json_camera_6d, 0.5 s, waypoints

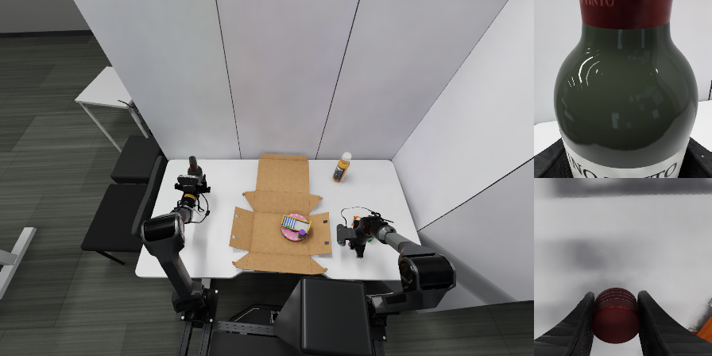R 349 270 971, 1 53 85, 11 -84 52, 28. L -310 -6 1044, 0 -66 75, 99 11 9, 60. Camera 1022, -1 -55 -84
{"right": {"position": [0.349, 0.270, 0.971], "rotation": [-0.994, -0.092, 0.067, 0.113, -0.845, 0.523], "gripper": 0.028}, "left": {"position": [-0.310, -0.006, 1.044], "rotation": [0.145, -0.741, -0.655, 0.989, 0.111, 0.094], "gripper": 0.060}}

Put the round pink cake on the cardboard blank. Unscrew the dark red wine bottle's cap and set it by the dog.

{"right": {"position": [0.353, 0.296, 0.998], "rotation": [-0.992, -0.105, 0.074, 0.128, -0.833, 0.538], "gripper": 0.017}, "left": {"position": [-0.380, -0.040, 1.073], "rotation": [-0.023, -0.730, -0.683, 0.977, -0.160, 0.138], "gripper": 0.020}}
